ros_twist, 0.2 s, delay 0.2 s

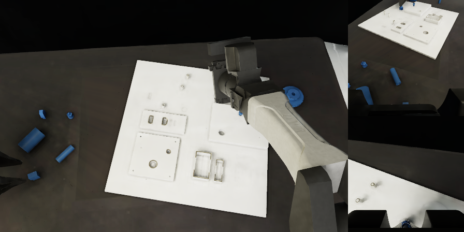R 540 -171 40, 68 10 -73, 15 -99 0, 11. L 348 314 69, 29 -81 -51, -94 -34 -1, 42. Camera 154 -14 735, 42 -4 -91, -7 -100 1

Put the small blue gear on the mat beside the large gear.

right_twist: {linear: {x: -0.051, y: -0.118, z: 0.055}, angular: {x: 0.01, y: -0.03, z: -0.25}}
right_gripper: {position: 0.006}
left_twist: {linear: {x: 0.000, y: 0.000, z: 0.000}, angular: {x: 0.00, y: 0.00, z: 0.00}}
left_gripper: {position: 0.042}
